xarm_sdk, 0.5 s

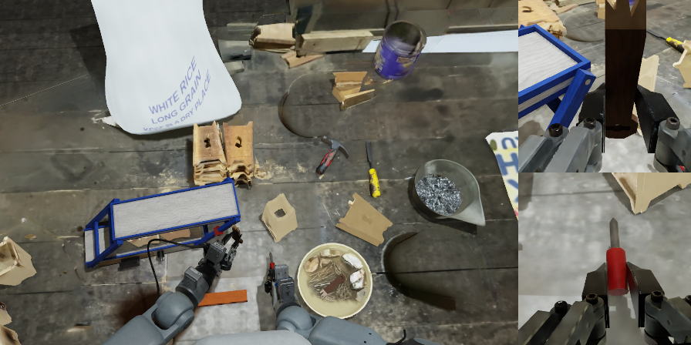R 386 -78 77, 68 11 -72, 9 -99 -7, 16. L 451 33 261, 77 -54 -34, -57 -82 3, 22. Camera 68 -4 1494, 43 -3 -90, -5 -100 1
right.set_servo_cartesian([385.5, -78.3, 77.0, -174.6, -43.3, 1.2])
right.set_gripper_position(134)
left.set_servo_cartesian([450.7, 32.7, 261.1, 175.3, -70.0, -30.5])
left.set_gripper_position(181)

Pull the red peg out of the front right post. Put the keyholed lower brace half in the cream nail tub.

right.set_servo_cartesian([391.8, -53.9, 23.9, -180.0, -48.8, 13.4])
right.set_gripper_position(1)
left.set_servo_cartesian([450.7, 32.8, 261.1, 175.2, -70.0, -30.4])
left.set_gripper_position(39)
